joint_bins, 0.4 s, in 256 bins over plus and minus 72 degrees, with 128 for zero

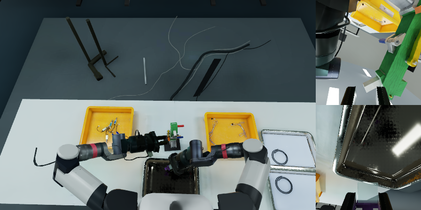R joints -81 -52 88 -116 110 -41 -120, 218 6 127, -13 48 -86, -91 -40 -8, 25. L joints -82 82 -94 -118 -137 22 44, 333 41 293, 23 -93 -28, 86 33 -39, 23. Camera 30 56 1309, 45 3 -89, 3 -100 -2

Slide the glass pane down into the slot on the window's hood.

129 120 123 140 84 134 91 0 118 127 113 122 151 120 78 123
